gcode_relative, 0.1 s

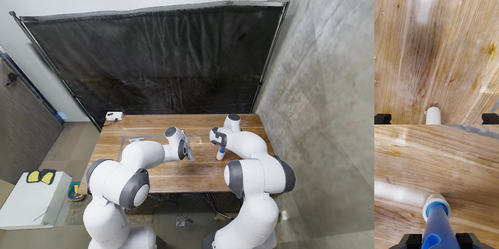R 555 -295 203, 0 0 -100, 27 -96 0, 29. L 502 -51 217, 11 -41 -90, 97 26 0, 77. Camera -52 6 1165, 64 -3 -77, -4 -100 2

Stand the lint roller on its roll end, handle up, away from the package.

T1 G91 G1 X-0.3 Y0.0 Z-3.0 A0.0 B0.0 C0.0 S18.2
T2 G91 G1 X0.0 Y0.0 Z0.0 A0.0 B0.0 C0.0 S77.9
